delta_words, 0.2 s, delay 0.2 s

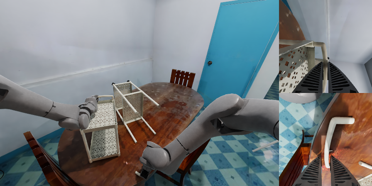R 90 707 458, 12 85 51, -88 -14 45, 28. L -313 411 734, -8 16 98, -8 -99 15, 14. Base. Camera 729, 1 45 89, 100 -1 0

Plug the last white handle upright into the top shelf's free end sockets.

R left 1 up 1 near 1 tipaway 0 close 28 L right 0 close 14 B500500500
